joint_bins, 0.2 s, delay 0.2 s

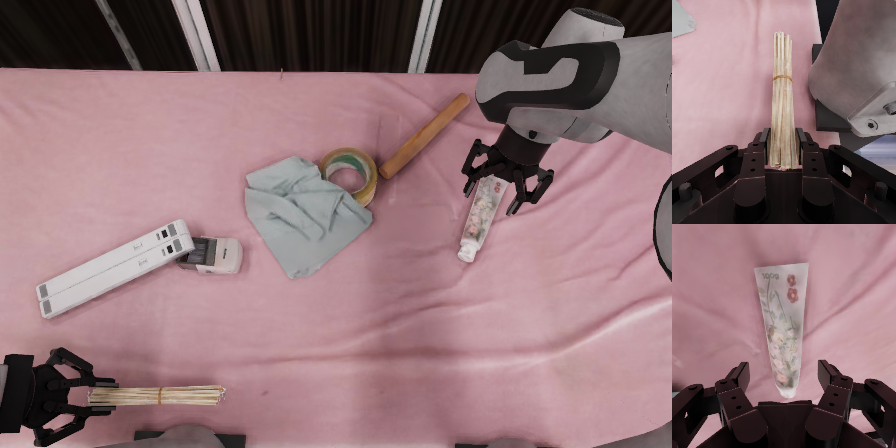R joints -7 22 6 -125 9 123 -29, 455 -231 65, -39 18 -91, -41 -91 -1, 68. L joints 11 -5 60 -168 -14 126 124, 107 374 66, 4 -66 -75, -100 -5 -1, 25. Camera 88 31 871, 36 0 -93, 4 -100 1

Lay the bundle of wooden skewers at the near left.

129 137 128 129 124 134 126 204 116 159 126 133 89 131 158 0
